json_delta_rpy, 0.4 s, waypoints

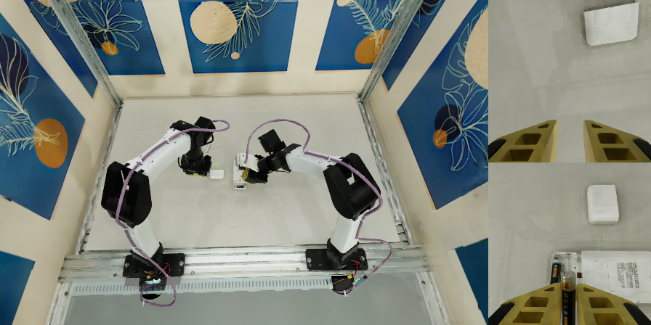R 294 -6 69, 2 68 -73, 100 -3 0, 9. L 290 156 105, 0 0 -100, -16 -99 0, 17. Camera -176 3 956, 51 -1 -86, -3 -100 -1

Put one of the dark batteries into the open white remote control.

{"right": {"position": {"x": -1.7, "y": 21.5, "z": -6.1}, "rotation": {"roll": 1.7, "pitch": -0.6, "yaw": -0.4}, "grip": 0.04}, "left": {"grip": 0.17}}
